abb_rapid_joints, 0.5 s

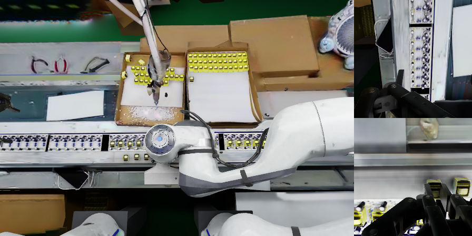R joints -62 62 80 -157 -87 119 91, 276 -13 -10, 0 0 -100, 0 100 0, 17. L joints -23 -39 51 -148 33 118 94, 338 433 201, 0 0 -100, 100 0 0, 88. Camera 191 -54 762, 29 1 -96, 0 -100 -1
T_ROB_R: MoveAbsJ [-62.0,62.1,80.4,-156.9,-87.1,119.2,91.1], vmax, fine, tool0;
T_ROB_R: g_MoveTo 17.4;
T_ROB_L: MoveAbsJ [-23.0,-38.6,51.0,-148.2,32.7,117.7,93.8], vmax, fine, tool0;
T_ROB_L: g_MoveTo 88.2;

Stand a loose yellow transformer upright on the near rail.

T_ROB_R: MoveAbsJ [-62.3,62.7,80.4,-157.3,-87.5,119.1,90.8], vmax, fine, tool0;
T_ROB_R: g_MoveTo 31.1;
T_ROB_L: g_MoveTo 88.4;
